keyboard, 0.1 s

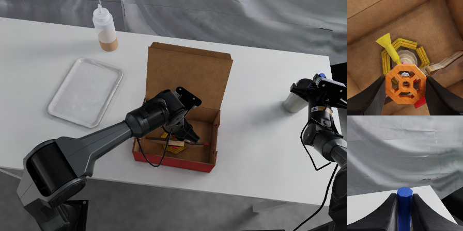R 476 661 431, 33 20 92, 94 -1 -34, 15. L 42 736 291, 12 98 16, 79 0 -61, 43. Camera 851, 4 91 41, 100 -5 0

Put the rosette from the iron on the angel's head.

R> x15 L> a1 r2 j1 x11
